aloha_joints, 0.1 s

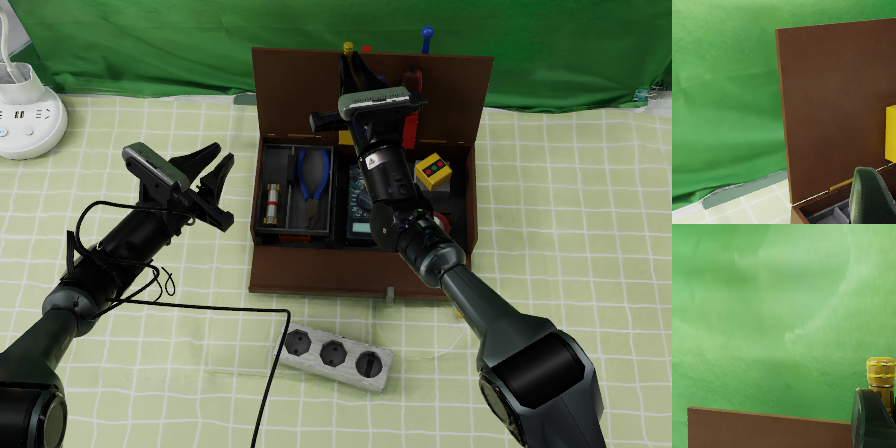R joints 33 133 -105 25 -35 -17, 593 32 260, 93 35 11, 36 -93 -9, 10. L joints -1 101 -52 47 -46 -31, 473 193 205, 84 -52 -14, -52 -85 0, 23. Camera 11 9 1027, 42 3 -91, 7 -100 0
[-0.015, 1.754, -0.909, 0.818, -0.801, -0.533, 0.23, 0.584, 2.317, -1.833, 0.431, -0.604, -0.288, 0.10]

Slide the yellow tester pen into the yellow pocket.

[-0.015, 1.754, -0.909, 0.818, -0.801, -0.533, 0.23, 0.577, 2.354, -1.887, 0.426, -0.612, -0.297, 0.00]
